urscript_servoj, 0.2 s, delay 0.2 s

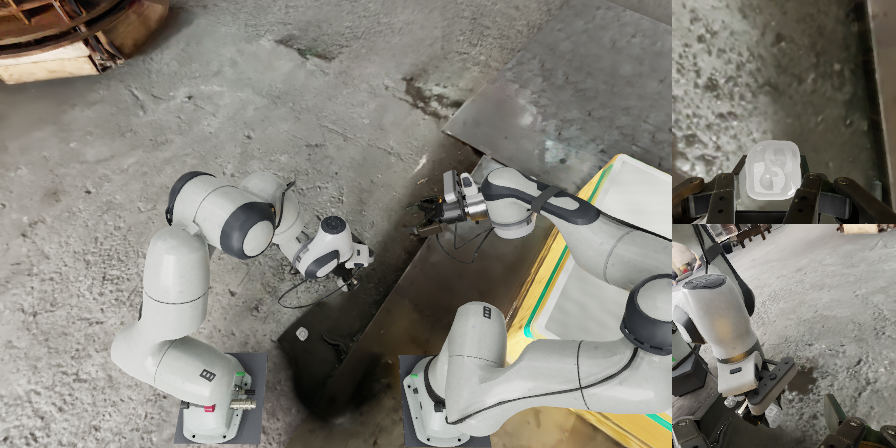R joints 76 -47 -95 -146 17 131 -93, 417 -219 338, 1 88 -47, 92 -19 -35, 88. L joints -21 37 -20 -136 12 169 -2, 323 -52 66, -12 -12 -99, -73 -67 17, 46. Camera -121 -23 1302, 48 0 -88, 1 -100 0
servoj([1.3226, -0.8143, -1.6563, -2.5501, 0.2918, 2.2861, -1.6171]) # right
rq_move(0) # right
servoj([-0.3626, 0.6468, -0.3456, -2.3701, 0.2159, 2.9492, -0.0303]) # left
rq_move(120) # left

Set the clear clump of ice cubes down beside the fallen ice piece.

servoj([1.4220, -0.8373, -1.7083, -2.5819, 0.3110, 2.3951, -1.6358]) # right
servoj([0.2092, 0.6399, -0.7661, -2.3988, -0.0695, 2.7655, 0.1836]) # left
rq_move(234) # left
